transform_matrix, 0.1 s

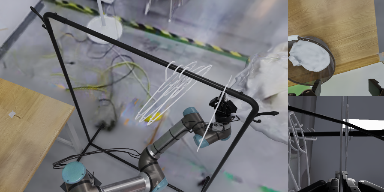R -370 -916 546, 25 4 97, -95 -20 25, 7. L 379 356 436, 48 2 -88, -1 100 1, 87. Camera -566 -134 1671, 34 -42 -84, -76 -65 1
right matrix: -0.199 -0.949 0.246 -0.370 0.980 -0.195 0.040 -0.916 0.011 0.249 0.968 0.546; gripper: 0.007
left matrix: -0.878 -0.006 0.478 0.379 0.001 1.000 0.015 0.356 -0.478 0.014 -0.878 0.436; gripper: 0.087

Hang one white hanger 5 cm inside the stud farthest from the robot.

right matrix: -0.200 -0.948 0.247 -0.370 0.980 -0.196 0.039 -0.916 0.011 0.250 0.968 0.546; gripper: 0.020
left gripper: 0.088
